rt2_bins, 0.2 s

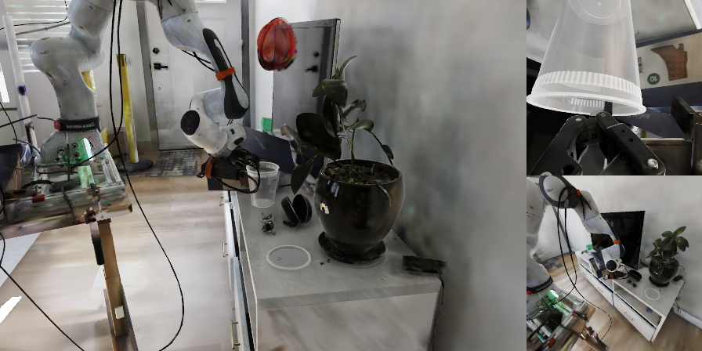R 508 -208 132, 68 39 -62, -54 84 -6, 66. Camera -1 -1367 567, 41 84 -35, 90 -44 0

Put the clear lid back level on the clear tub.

0 116 120 139 128 128 127 63
